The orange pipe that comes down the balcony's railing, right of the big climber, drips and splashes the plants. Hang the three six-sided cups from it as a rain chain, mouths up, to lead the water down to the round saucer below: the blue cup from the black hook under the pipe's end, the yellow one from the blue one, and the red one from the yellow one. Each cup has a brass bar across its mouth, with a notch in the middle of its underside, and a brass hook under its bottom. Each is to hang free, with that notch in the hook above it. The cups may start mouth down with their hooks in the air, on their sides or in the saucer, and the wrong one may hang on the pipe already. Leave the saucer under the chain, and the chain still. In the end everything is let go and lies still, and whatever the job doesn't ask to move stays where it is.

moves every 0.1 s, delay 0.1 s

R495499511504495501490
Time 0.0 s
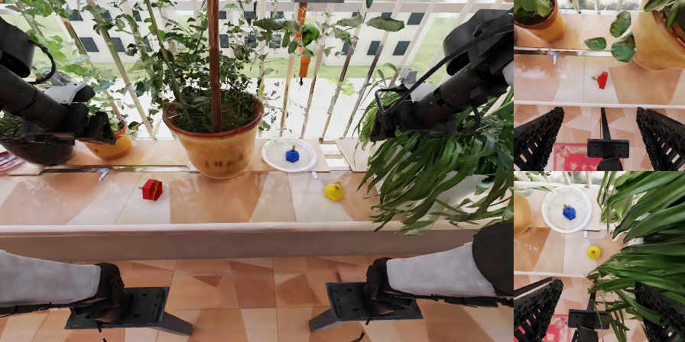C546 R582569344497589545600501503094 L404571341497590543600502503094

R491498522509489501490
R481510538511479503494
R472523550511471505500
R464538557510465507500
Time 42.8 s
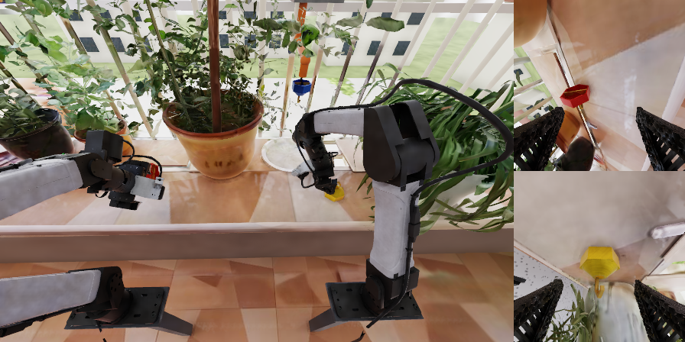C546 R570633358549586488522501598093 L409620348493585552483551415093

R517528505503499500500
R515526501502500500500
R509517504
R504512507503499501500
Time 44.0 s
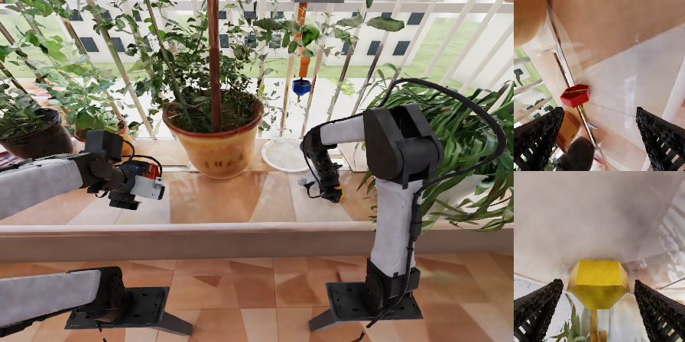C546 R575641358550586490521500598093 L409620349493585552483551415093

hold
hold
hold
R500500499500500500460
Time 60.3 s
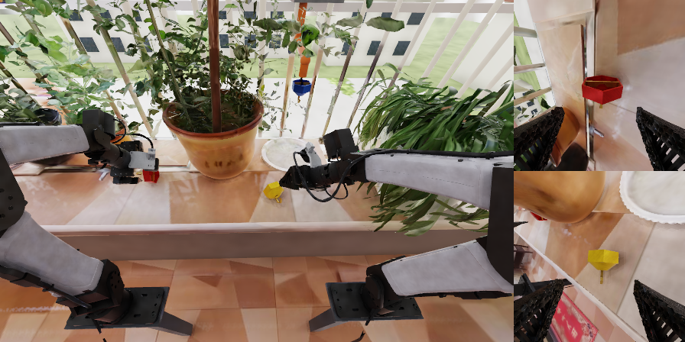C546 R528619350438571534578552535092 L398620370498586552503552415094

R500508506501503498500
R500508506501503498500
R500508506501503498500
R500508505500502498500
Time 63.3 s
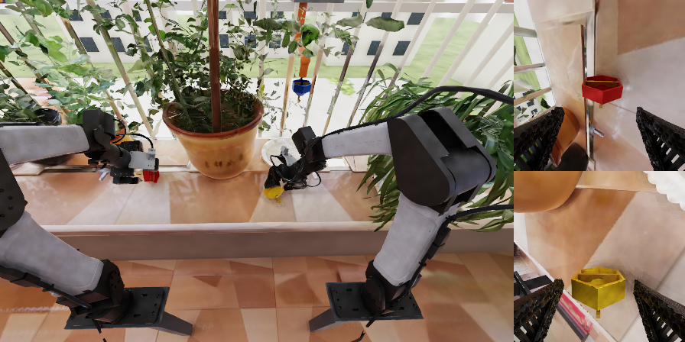C546 R518634358444582511581551530092 L398620370498586552503552415094

R500502502
R500502502
hold
hold
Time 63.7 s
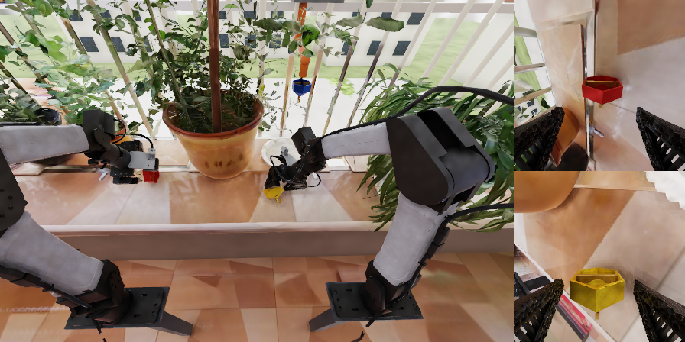C546 R518635358444582510581551529092 L398620370498586552503552415094

R499498502
R499497502
R499497502
R499497502
R499498501
hold
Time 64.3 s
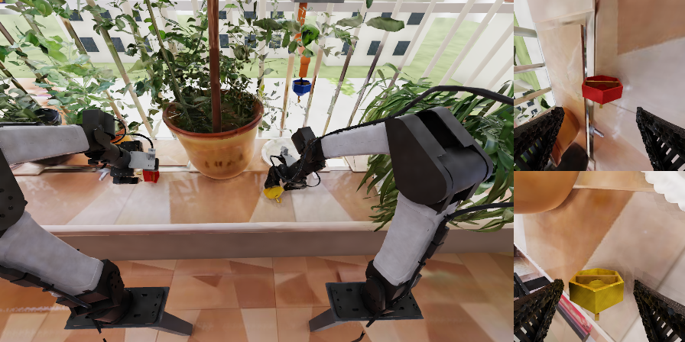C546 R518634358444582511581551529092 L398620370498586552503552415094

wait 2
R503491494498498501500
R507482488496497503500
R513473486496497502500
R517464483496496503500
R521454486499497504500
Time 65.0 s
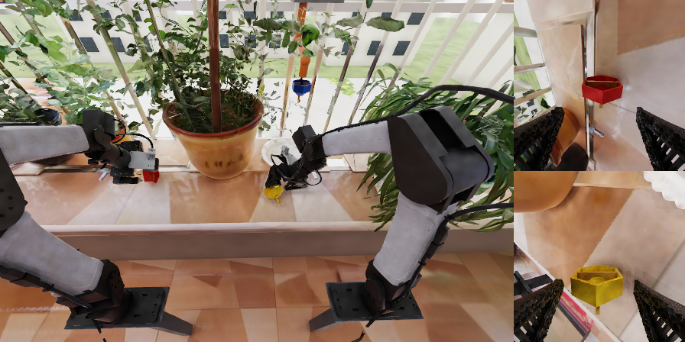C546 R520632357445583507582551527092 L398620370498586552503552415094

R522449487501497505500
R519462492502498503500
R516476495502499500500
R509488493
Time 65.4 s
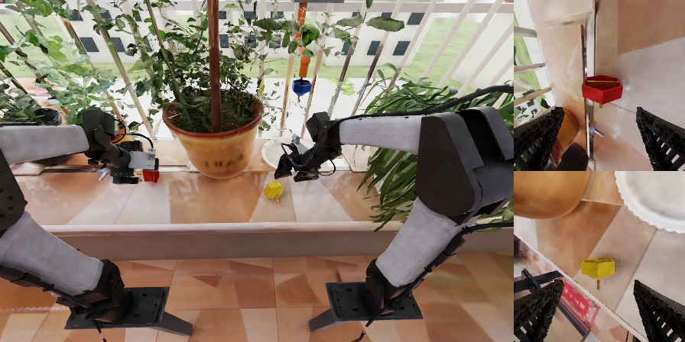C546 R526621358444582512581551528092 L398620370498586552503552415094

R506491492
R505491493
R504491494
R504490495
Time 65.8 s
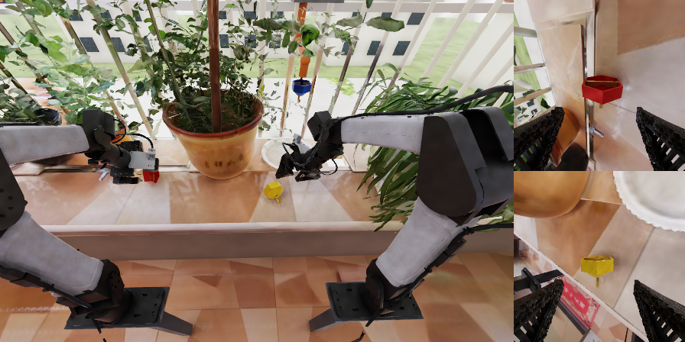C546 R526621358445583510581551528092 L398620370498586552503552415094

R504491495
R504491496
R502492497
R501496498
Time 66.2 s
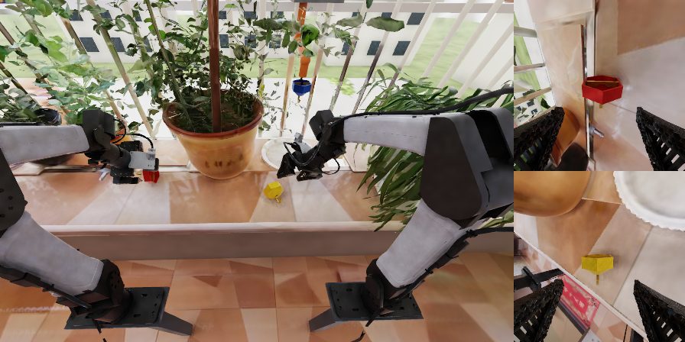C546 R528619357445583511581550529092 L398620370498586552503552415094

R499499498
hold
hold
hold
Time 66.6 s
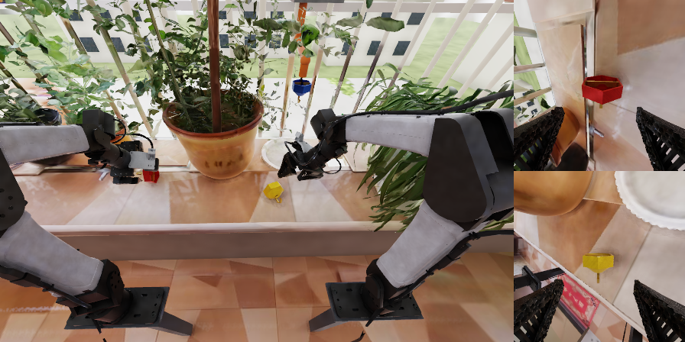C546 R528618356444582510581551529092 L398620370498586552503552415094

R498495496499499503500
R497489492498498505500
R498480496501498506500
R498472503505498506500
R498483508506500503500
R497499509504501500500
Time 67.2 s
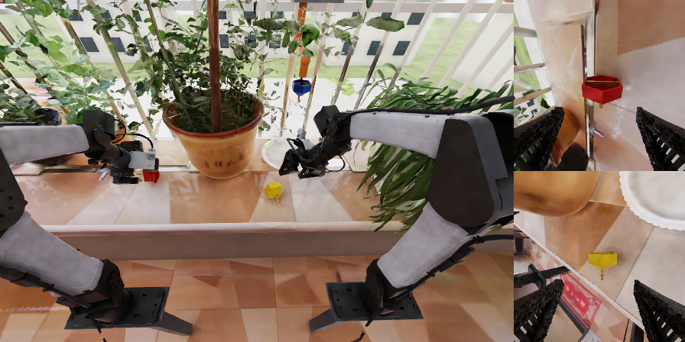C546 R528613357442580513579553532092 L398620370498586552503552415094

R496518502499501498500
R496529499495501496500
R498529499495501496500
R498528499495502496500
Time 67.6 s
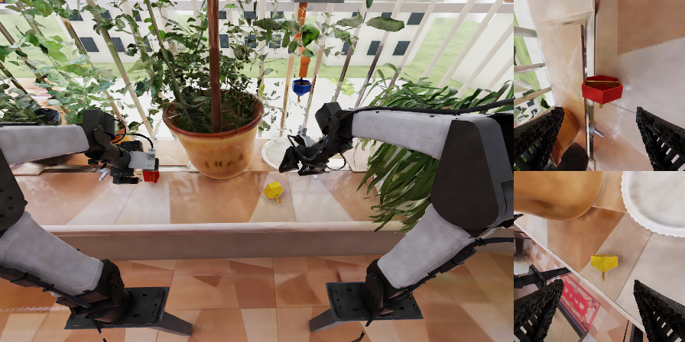C546 R527614356442580512579552532092 L398620370498586552503552415094

R500524500496502497500
R500521501497502497500
R500520501498502497500
R500520501497502497500
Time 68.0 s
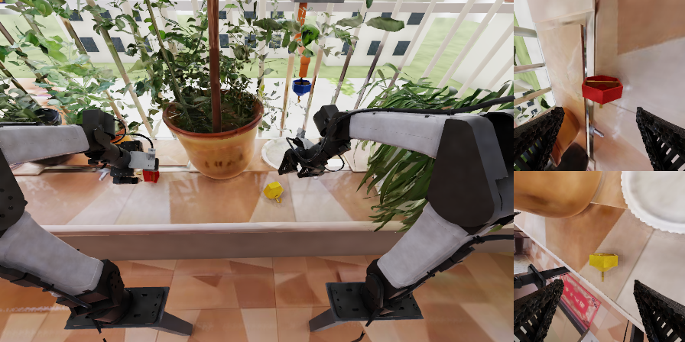C546 R527616356443581511580552531092 L398620370498586552503552415094

R500517501497502498500
R500510502
R500504501
hold
